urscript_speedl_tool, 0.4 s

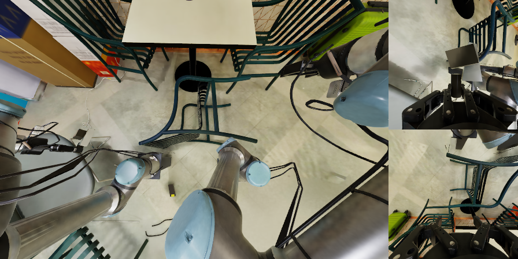R 366 346 291, 0 88 47, -100 0 1, 88. L -635 601 27, 50 86 -9, 86 -50 -3, 29. Camera 1250, -1 97 23, 100 1 0

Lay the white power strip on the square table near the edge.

speedl(in_tool([0.000, 0.000, 0.000, 0.00, 0.00, 0.00]), a=5) # right
rq_move(0) # right
speedl(in_tool([0.194, 0.137, -0.093, 0.03, -0.04, 0.38]), a=5) # left
rq_move(254) # left
